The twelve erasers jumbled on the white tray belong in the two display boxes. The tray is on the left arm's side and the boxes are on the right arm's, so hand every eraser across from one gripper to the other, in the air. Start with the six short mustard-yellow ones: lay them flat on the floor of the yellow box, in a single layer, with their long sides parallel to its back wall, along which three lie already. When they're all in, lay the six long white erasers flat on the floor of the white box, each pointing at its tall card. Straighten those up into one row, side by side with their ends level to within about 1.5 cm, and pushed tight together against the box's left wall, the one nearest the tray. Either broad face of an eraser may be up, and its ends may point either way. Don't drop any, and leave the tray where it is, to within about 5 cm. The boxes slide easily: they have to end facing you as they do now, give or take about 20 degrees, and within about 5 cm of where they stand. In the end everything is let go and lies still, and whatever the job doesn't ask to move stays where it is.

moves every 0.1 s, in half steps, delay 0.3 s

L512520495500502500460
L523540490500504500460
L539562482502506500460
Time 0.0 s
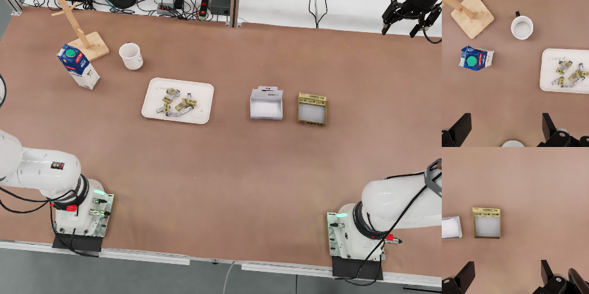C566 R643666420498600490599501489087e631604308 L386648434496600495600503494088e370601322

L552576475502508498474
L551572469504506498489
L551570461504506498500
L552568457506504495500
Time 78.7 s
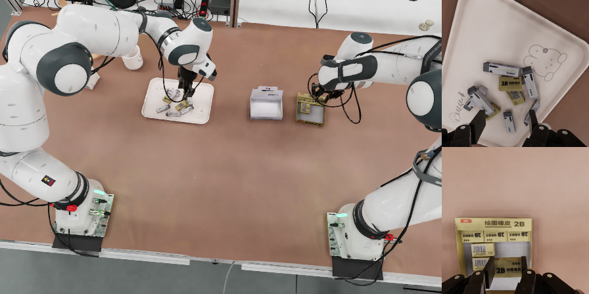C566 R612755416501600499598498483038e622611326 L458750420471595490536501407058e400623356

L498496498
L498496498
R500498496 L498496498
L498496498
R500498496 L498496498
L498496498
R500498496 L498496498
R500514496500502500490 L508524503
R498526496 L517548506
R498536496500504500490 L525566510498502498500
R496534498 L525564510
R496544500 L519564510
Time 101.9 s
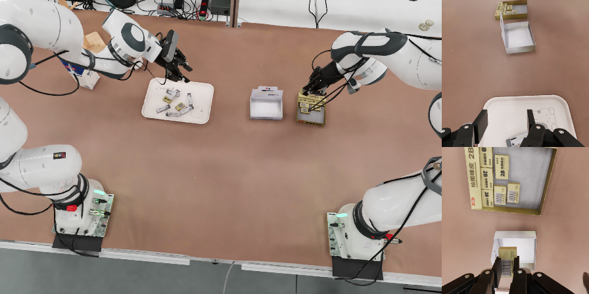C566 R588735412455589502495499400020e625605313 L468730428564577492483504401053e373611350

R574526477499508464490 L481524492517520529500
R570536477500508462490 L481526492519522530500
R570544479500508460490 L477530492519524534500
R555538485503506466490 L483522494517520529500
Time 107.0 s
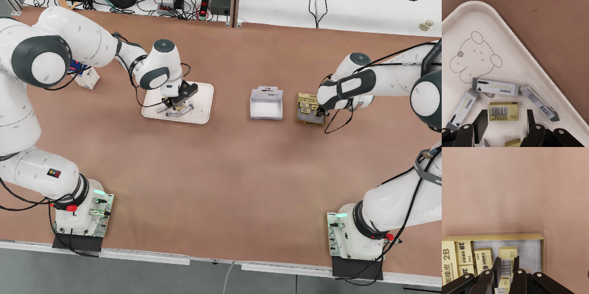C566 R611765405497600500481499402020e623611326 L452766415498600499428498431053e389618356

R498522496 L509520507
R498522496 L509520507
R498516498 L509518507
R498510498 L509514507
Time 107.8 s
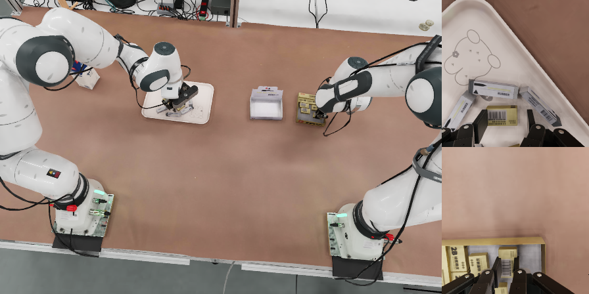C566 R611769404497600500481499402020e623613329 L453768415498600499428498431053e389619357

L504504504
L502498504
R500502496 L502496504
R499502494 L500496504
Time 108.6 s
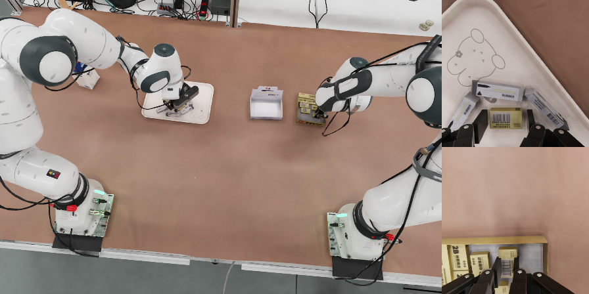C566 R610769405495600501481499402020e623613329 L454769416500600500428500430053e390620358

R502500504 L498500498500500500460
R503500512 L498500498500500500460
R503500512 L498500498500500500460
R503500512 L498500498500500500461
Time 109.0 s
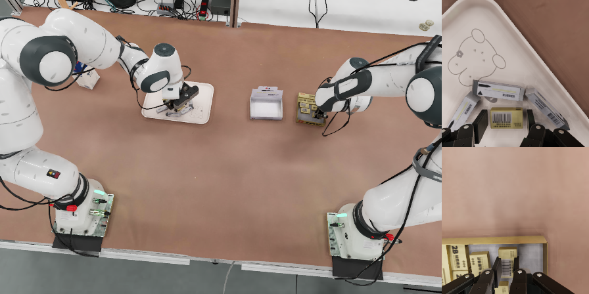C566 R610769405495600501481500402020e623613329 L454769416500600500428500430052e390620358

R503500512 L498500498500500500461
R503500512 L498500498500500500461
R503500512500500500514
R503500510498500500506
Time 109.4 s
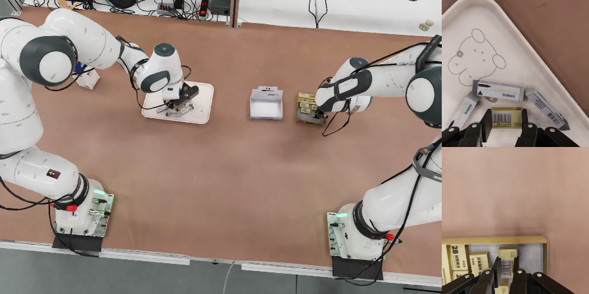C566 R610769405495600501481500402020e623613329 L454769416500600500428500430039e390620358

R501502508498500500506
hold
hold
hold
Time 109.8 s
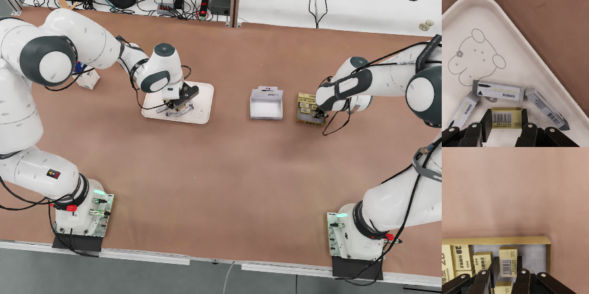C566 R611769406494600501481500402027e623613329 L454769416500600500428500430039e390620358

hold
hold
hold
hold
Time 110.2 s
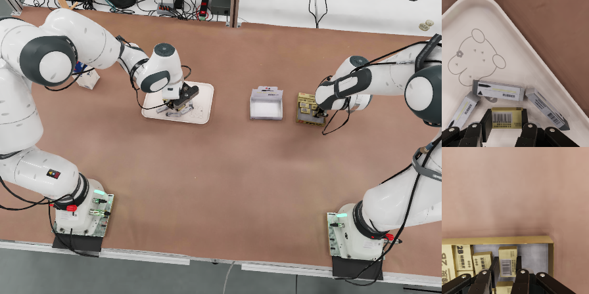C566 R611769407494600500481499402025e623614330 L454769416500600500428500430039e390620358

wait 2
R500488498 L498480498
R500480498 L498460498
R500460498 L500438498489494495490
R500440498 L500418496481488488490
R500408496502498502500 L506402497470482481490
R499382494500496504500 L510394501464480475490
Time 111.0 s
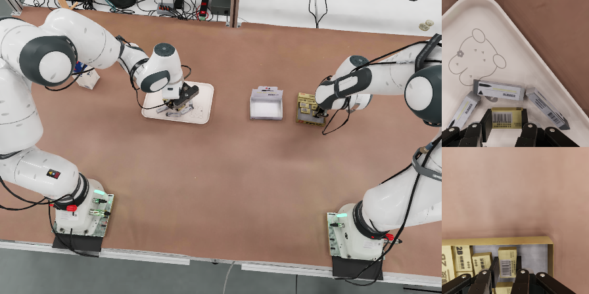C566 R611769407494600499481498402025e623613329 L454768416500600500429500430039e389619357

R491362493500490518500 L521394506461480473490
R485352491499484532500 L533396507459478472490
R474352496500480542517 L547400508459478470490
R466360501502478544517 L557402509457478468490
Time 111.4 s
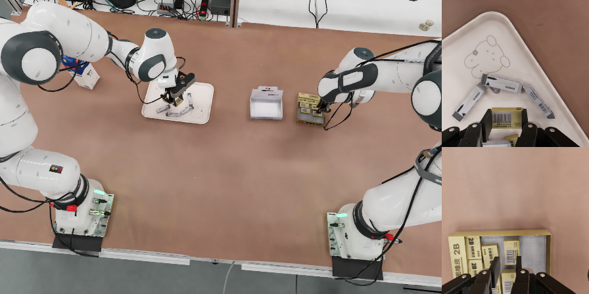C566 R610757408491600498483496402025e624610322 L452756416508599485438494422039e383616356

R449374511504480546515 L566404514457476468490
R431388516506480546500 L574408519457476466490
R423412519508482541500 L578418523459476466490
R424430521509484537500 L581428525461476467490
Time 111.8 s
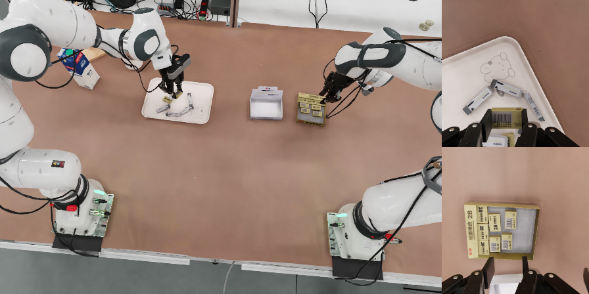C566 R604736409468595495495493400042e627605312 L455744417521593469449484416039e378616356

R435448518509488529500 L576440523465480469490
R434460520511488529500 L578442523465480471490
R428466523511488529500 L581438525465478469490
R434474524511490527500 L577438525467478471490
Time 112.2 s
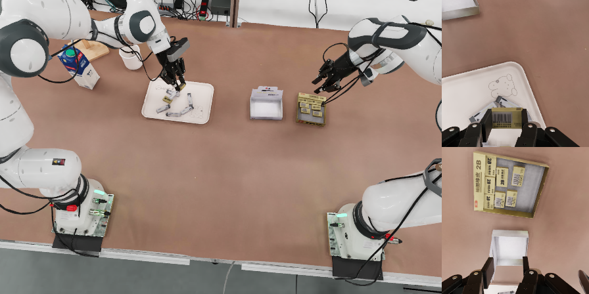C566 R592724412448585496505498400042e627604310 L460735419533585458457474413039e376618360

R430478529513492527500 L577434529467478471490
R427480531513492529500 L577432529467476469490
R432484528513492527500 L573432529469478471490
R429484531515492527500 L573432529469478469490
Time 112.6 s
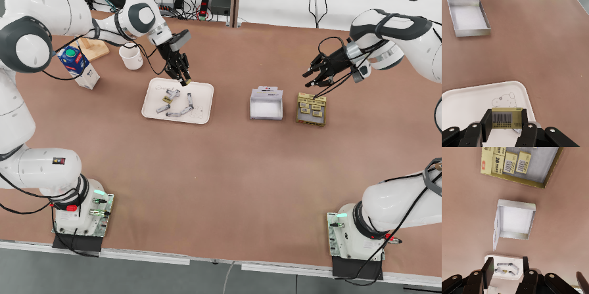C566 R580718415435576498511507401042e627605312 L466731422544576452464466413039e375622365

R425482533517494529500 L575428531467476469490
R431482531514496525500 L571430532469478469490
R428482529516496525500 L571428534469476469490
R425480531519496526500 L572426536469476467490
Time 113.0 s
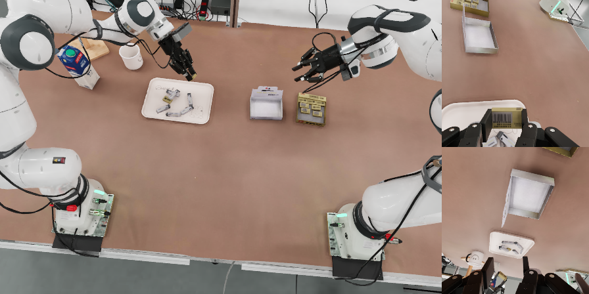C566 R568713419423564501513518402042e626606315 L473725424555566449471457414039e374626368

R428482529518496524500 L567428534471476469490
R426484529518498524500 L567424534471476467490
R422484529520498524500 L568422536471474467490
R428486527518500522500 L564424536475476466490
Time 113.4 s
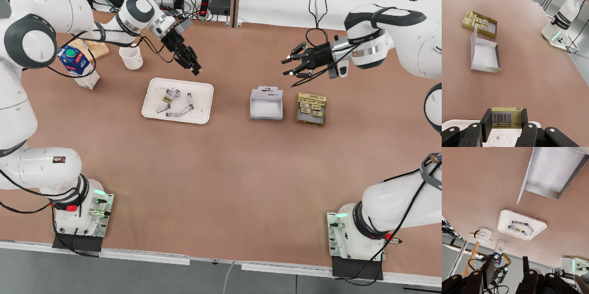C566 R557709424414551506512530405042e625608319 L480720427566555448478449417039e373629371

R424486527520500522500 L564424540475474466490
R422484529522502522500 L566424544477470464490
R428486529520502520500 L562426544479472466490
R424488529520502520500 L562428544479470466490
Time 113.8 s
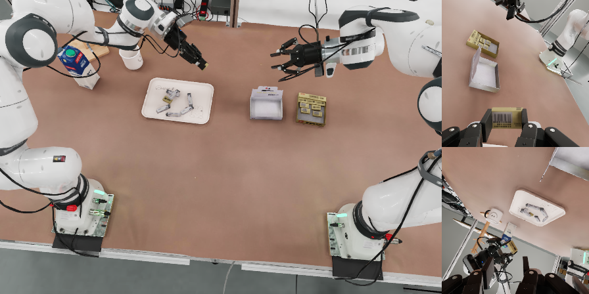C566 R545704428408538511507543410042e623610323 L486715429575542450481441422039e372631373

R422486529522502522500 L560426543479470466490
R428488529522502520500 L556430541481470466490
R430492527520504518500 L550434538483472467490
R436494526518504516500 L543438534485474469490
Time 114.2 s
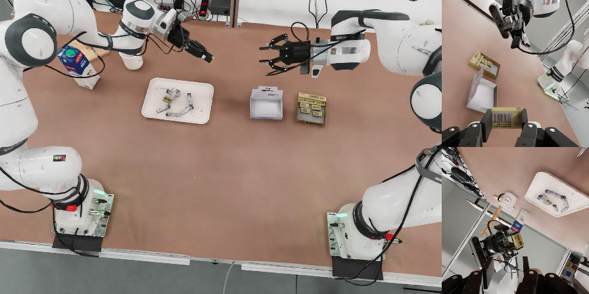C566 R533700432404524516500555417042e622612327 L493708433585529457484435426039e371633375

R444494523515504515500 L539442531489476469490
R451496519511504513500 L533444529491478471490
R469502513507502507500 L524454524496484476490
R475504510505502506500 L520456524498484478490
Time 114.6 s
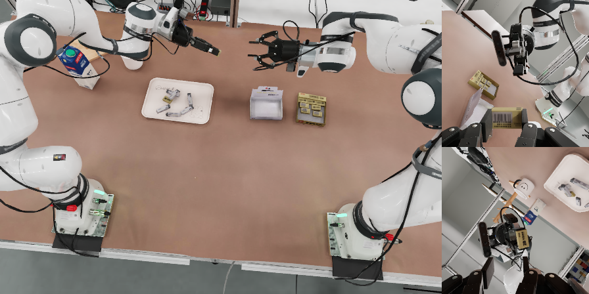C566 R523696435403511520492564424042e620615332 L499703436592518464486430430039e371634376

R477504510504502504500 L518456524500486478490
R477504508502502504500 L518456524500486478490
R474506506502502504500 L516458523500486478490
R476508504502502504500 L516458525500486478490
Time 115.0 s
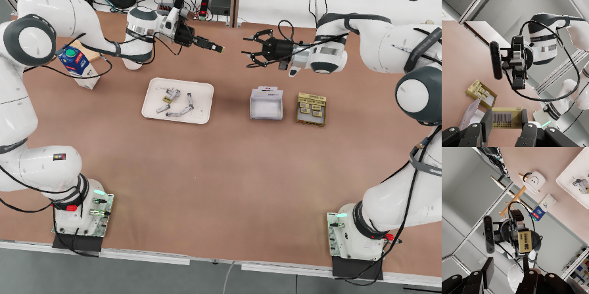C566 R519695438403505522488568428042e619617334 L502701438594513468487428432039e370635376

R476508504502502504500 L516460525500486478490
R478508504502502504500 L516460525500486478490
R482510504 L512462523500486480490
R488512503 L510464521500488482490
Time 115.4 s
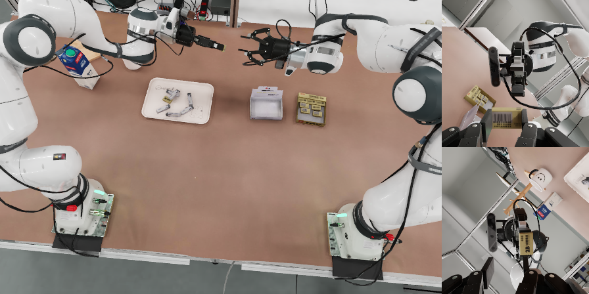C566 R516693439403502523485570430042e618618336 L503700438595510470486428432039e370635377

R492514501 L508466519503490484490
R494512501 L506466520503490484490
R494512499 L506466520503490484490
R494512499 L506466520503490486490
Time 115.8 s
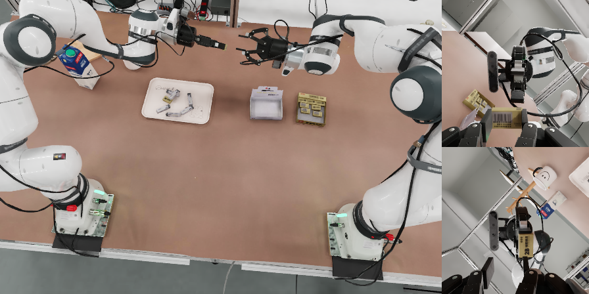C566 R514693439403500524483571432042e617619337 L504699439596507472486427433039e370636377

R496512498 L505472516503492488490
R498510500 L503482510501496492490
R500508502 L502492504
R500504502
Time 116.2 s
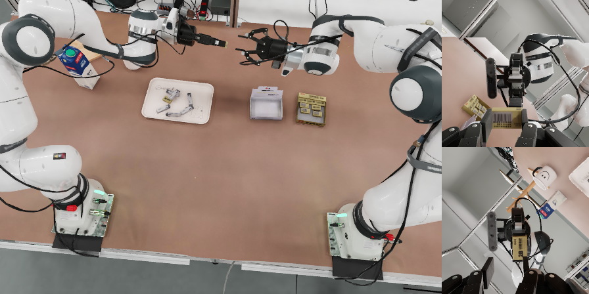C566 R514694439403500523483571431042e617619337 L505696441597503475485429432039e369636377

hold
hold
hold
hold
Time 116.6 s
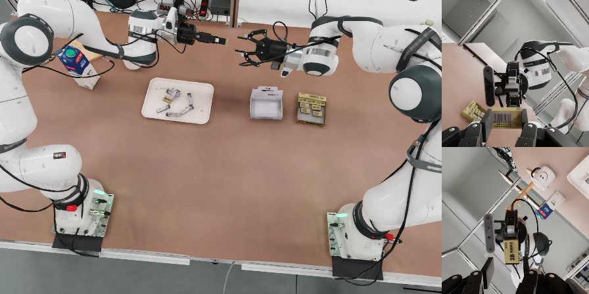C566 R513695439403500523484570431042e617620337 L505695441597501476484429431039e368636378

hold
hold
R486502503
R472504505500502502500
